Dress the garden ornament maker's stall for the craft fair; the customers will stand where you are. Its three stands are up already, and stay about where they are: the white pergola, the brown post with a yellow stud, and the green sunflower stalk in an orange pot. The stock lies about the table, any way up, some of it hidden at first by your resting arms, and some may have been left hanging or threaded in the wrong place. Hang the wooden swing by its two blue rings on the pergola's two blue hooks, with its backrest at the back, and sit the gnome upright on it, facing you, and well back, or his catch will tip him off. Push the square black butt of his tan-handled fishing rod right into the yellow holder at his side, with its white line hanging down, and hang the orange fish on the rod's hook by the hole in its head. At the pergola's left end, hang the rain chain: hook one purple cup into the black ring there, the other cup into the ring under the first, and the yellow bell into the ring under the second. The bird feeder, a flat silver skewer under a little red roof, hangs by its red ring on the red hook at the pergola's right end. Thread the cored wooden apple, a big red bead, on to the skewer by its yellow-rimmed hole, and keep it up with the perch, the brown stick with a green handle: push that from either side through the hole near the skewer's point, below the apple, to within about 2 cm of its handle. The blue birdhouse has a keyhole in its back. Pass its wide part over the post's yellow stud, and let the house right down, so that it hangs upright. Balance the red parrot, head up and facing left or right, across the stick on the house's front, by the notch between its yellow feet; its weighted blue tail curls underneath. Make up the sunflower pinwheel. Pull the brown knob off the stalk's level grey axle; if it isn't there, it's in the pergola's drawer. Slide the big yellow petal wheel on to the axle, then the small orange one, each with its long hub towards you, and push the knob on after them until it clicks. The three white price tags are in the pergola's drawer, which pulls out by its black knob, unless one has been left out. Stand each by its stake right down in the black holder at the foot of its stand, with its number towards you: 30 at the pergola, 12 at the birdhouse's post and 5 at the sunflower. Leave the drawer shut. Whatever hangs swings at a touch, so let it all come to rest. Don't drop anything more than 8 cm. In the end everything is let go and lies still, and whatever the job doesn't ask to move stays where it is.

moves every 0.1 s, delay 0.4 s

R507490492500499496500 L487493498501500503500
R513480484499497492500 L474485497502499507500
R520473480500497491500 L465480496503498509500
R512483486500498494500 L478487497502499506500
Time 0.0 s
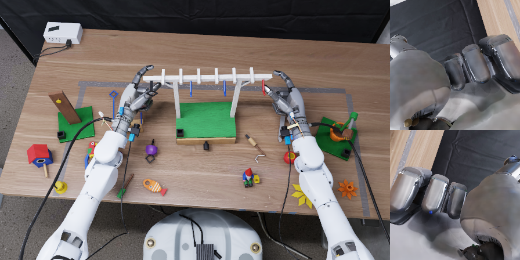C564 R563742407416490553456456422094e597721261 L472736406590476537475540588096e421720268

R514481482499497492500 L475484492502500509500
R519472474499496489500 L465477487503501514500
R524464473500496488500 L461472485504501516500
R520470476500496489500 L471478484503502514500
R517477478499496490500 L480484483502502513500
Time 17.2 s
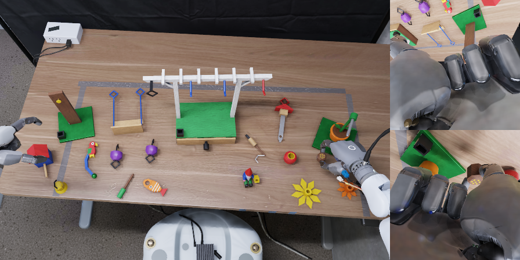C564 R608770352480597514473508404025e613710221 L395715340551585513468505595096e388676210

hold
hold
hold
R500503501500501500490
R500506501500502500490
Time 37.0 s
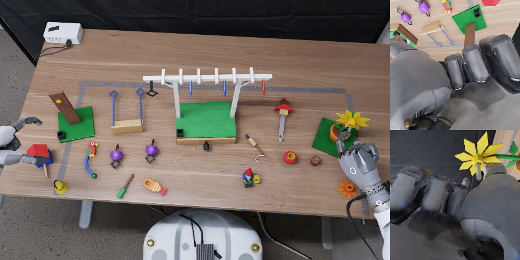C564 R623741355539525588567558454035e620698213 L395715340551585513468505595096e388676210

R504501486489507512500
R505502487489507513500
R505503487489507513500
R506503488489507512500
R506505488489508512500
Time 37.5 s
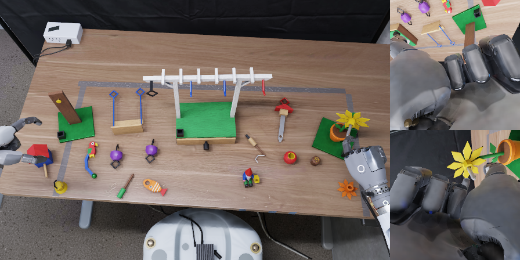C564 R625741349540552576545561435035e622689205 L395715340551585513468505595096e388676210

R506505488489508512500
R505507487489507513500
R506508488489507513500
R507510488489508512500
R507511488489508512500
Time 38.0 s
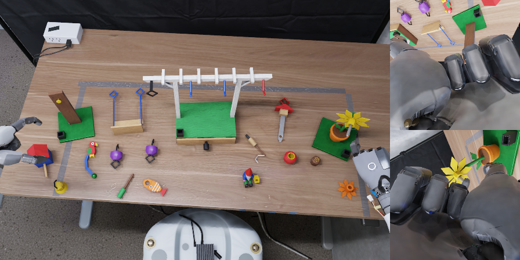C564 R628744343533576557518554418035e622684200 L395715340551585513468505595096e388676210

R507512488489507512500
R508513488489507512500
R508515489489508512500
R507516489489508513500
R507516490489508513500
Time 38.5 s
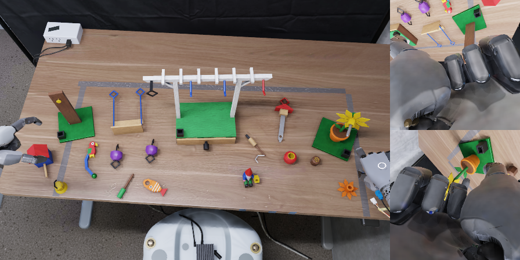C564 R629749337518591538495539408035e623682200 L395715340551585513468505595096e388676210

R507517491489507512500
R506516492489507512500
R505516492488507512500
R504516494492505508500
R502515497497502503500
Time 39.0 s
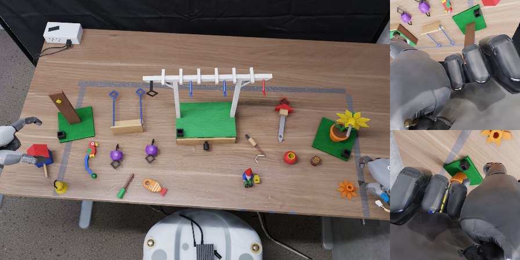C564 R632756332501598520477520405035e624682202 L395715340551585513468505595096e388676210

R499515496498501502500
R499512497
R499510498499501501500
R499509498499501501500
R500509498498501501500
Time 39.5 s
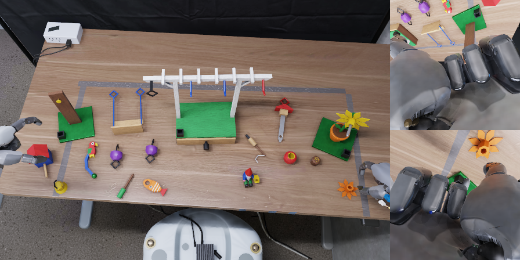C564 R634763329487599509467504406035e626682206 L395715340551585513468505595096e388676210

R500509498
R500507499
R500505499
R501502499
hold
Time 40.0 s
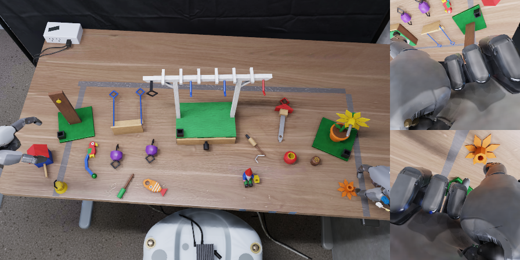C564 R633767328486599507466502406035e626683207 L395715340551585513468505595096e388676210

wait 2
R499511499499499501500
R498519499
R497517499
R497514500
R497513501
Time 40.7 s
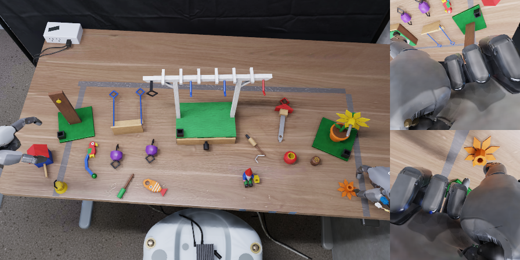C564 R633769328485599507466501406035e626684208 L395715340551585513468505595096e388676210

R498513500
R498511500
R499508501
R498507501
R498507501
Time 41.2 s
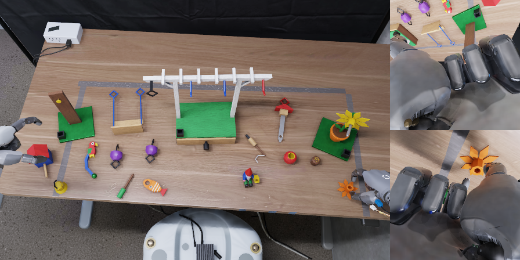C564 R632777328484599506466500406035e626686210 L395715340551585513468505595096e388676210

R499507500
R499506500
R499504501
R499502501
hold
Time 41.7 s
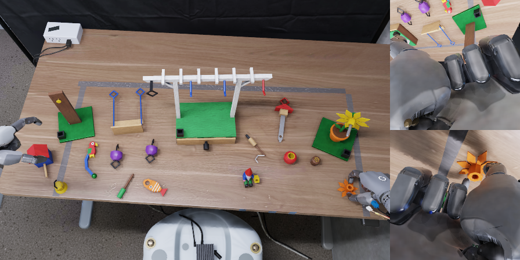C564 R632780328484599506466500406035e626687212 L395715340551585513468505595096e388676210

hold
hold
R500500500500500500464
R500500500500500500464
R500501499499500500483
R500501499499500500482
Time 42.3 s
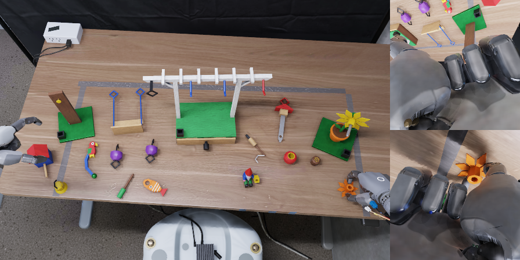C564 R631781328484599506466500406035e626688212 L395715340551585513468505595096e388676210

R500501499500500500482
hold
hold
hold
hold
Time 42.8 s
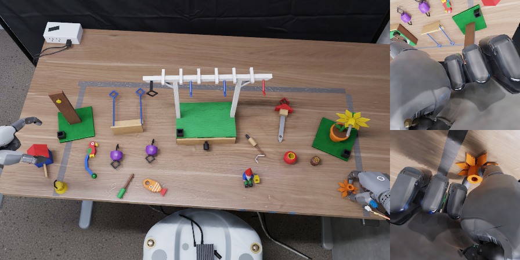C564 R632781329484599506466500406020e626687212 L395715340551585513468505595096e388676210

R498481497501499499490
R497462495502498498490
R497466498507495492490
R497481498511493487490
R493494494512492487490
R492495494512492487490
R492496495511492487490
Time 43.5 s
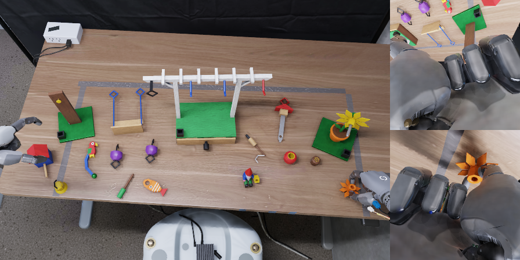C564 R631772328490599509470506405020e625685207 L395715340551585513468505595096e388676210

R490496496511492487490
R490495498512492487490
R490494499512491487490
R490493501511491487490
R491492503511492487490
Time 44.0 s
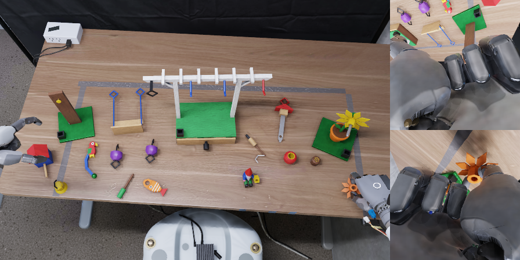C564 R629770326511596527487528405020e621684199 L395715340551585513468505595096e388676210

R491491506512492487490
R491491508512492488490
R492489511512492487490
R493487512512492487490
R492486515512492487490
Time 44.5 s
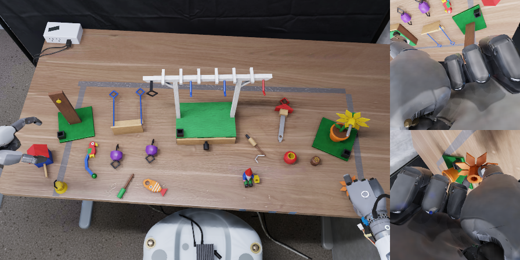C564 R625766326531581550513548413020e618686195 L395715340551585513468505595096e388676210

R493485517512492487490
R493483520512491487490
R493481522512491486490
R493479524512492486490
R493478526512492486490
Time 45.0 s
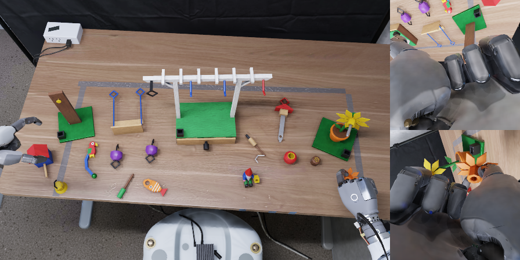C564 R622761332540561569538557427020e617690197 L395715340551585513468505595096e388676210

R493478528513491486490
R493477529513491486490
R494477529512492487490
R494475530512492486490
R497483520508495492490
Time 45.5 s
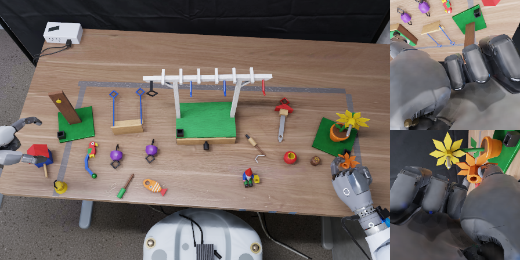C564 R619753341541538583561556444020e618694203 L395715340551585513468505595096e388676210

R499491509504498498490
R499497502
R499497502
R500497502
R500497502
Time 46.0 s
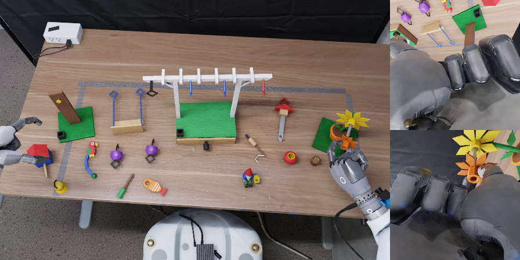C564 R617745352536516592577550461020e619699212 L395715340551585513468505595096e388676210

R500498501
hold
hold
R501499503501499500490
R502499506502497500490
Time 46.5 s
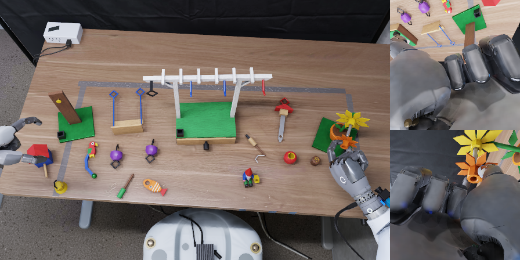C564 R617744352536515592577550461020e619700213 L395715340551585513468505595096e388676210

R503499508503497500490
R503499508503497500490
R502500505
R501500503
hold
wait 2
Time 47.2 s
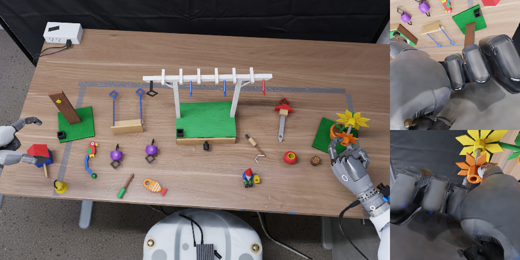C564 R618744355531512594579551467020e619702217 L395715340551585513468505595096e388676210

R500501501
R501501502
R502502502
R501502502499501500490
R501501503
R501500503
R501500504
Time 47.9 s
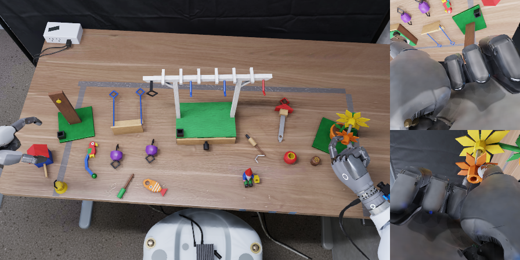C564 R619744356532512594579551467020e619703218 L395715340551585513468505595096e388676210

R502500505
R501500505e505496507
R502500505e505495507
R502501505
R503500506
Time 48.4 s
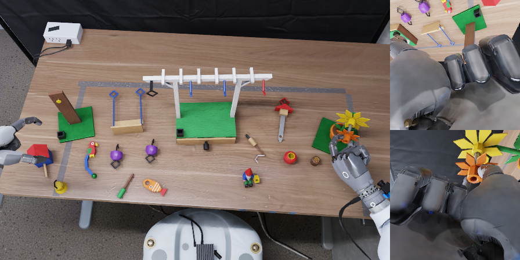C564 R619744357532512594579551466020e619703219 L395715340551585513468505595096e388676210

R503500507
R503500507
R503500507
R503500507
R503500508
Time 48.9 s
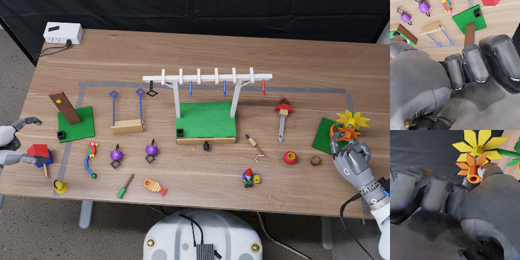C564 R621744359532512594579551466020e620702221 L395715340551585513468505595096e388676210

R503500507
R502500506e504496508
R502500505e505495508
R501500505
R502501505
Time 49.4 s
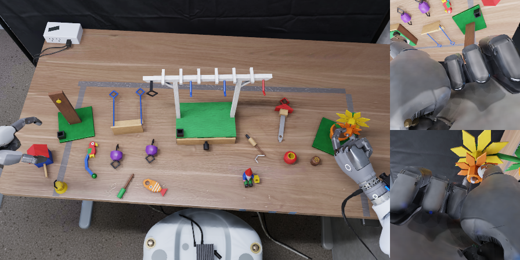C564 R622744363532512594579551466020e620703225 L395715340551585513468505595096e388676210

R502500503
hold
hold
hold
R500500500500500500514
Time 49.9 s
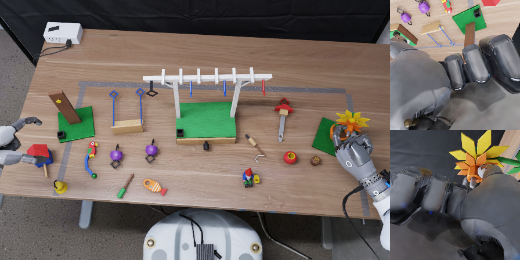C564 R623744365532512594579551466020e621702227 L395715340551585513468505595096e388676210

R500500500500500500512
R500500500500500500510
hold
hold
hold
hold
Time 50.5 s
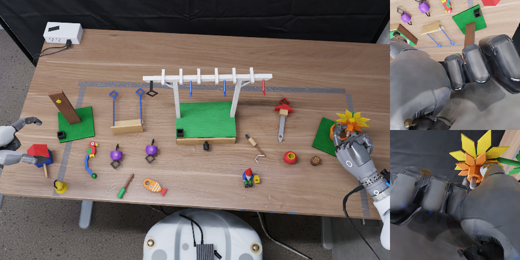C564 R623744365532512594579551466027e621702227 L395715340551585513468505595096e388676210

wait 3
R495498486
R491496472
R489498462
R493501475
R495505485495502504500
R495505490492505509500
R493506491490507512500
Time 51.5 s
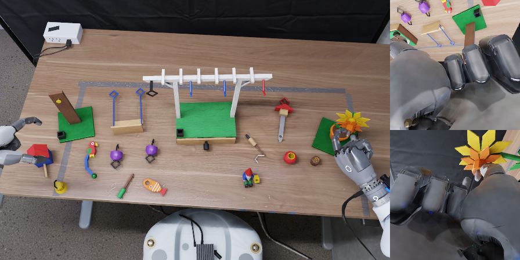C564 R620742357532511594579552466027e622699221 L395715340551585513468505595096e388676210

R493507494489507512500
R494506497489507513500e506484493
R495505498489507513500
R493507498489507512500
R494506498489507512500
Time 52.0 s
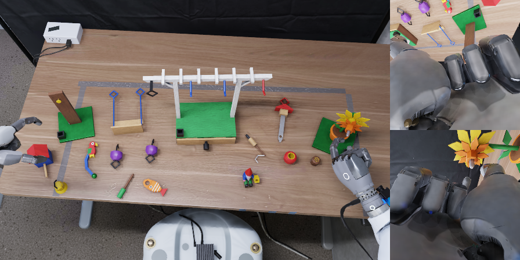C564 R619745353537527589568557454027e623694214 L395715340551585513468505595096e388676210

R494505499489507513500
R495505499490507513500
R495505500490507513500
R495505500489507513500
R495504500490508513500
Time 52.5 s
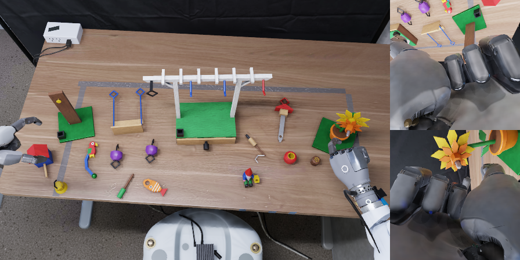C564 R617749352539552576545560435027e625689211 L395715340551585513468505595096e388676210

R496504500490508512500
R496504500490507513500
R496502502490507513500
R497502502490508512500
R496503503490508512500
